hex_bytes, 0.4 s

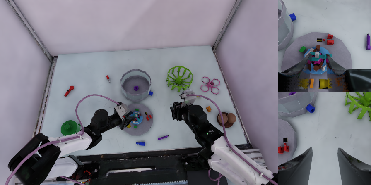R 174 792 364, -33 40 86, 94 8 33, 41. L -46 813 327, 82 25 52, 54 1 -84, 23. Camera 923, -1 87 49, 100 1 0

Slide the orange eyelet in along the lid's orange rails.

7D0AEE79577967A83C7EE8057FF7FF800800800B7C
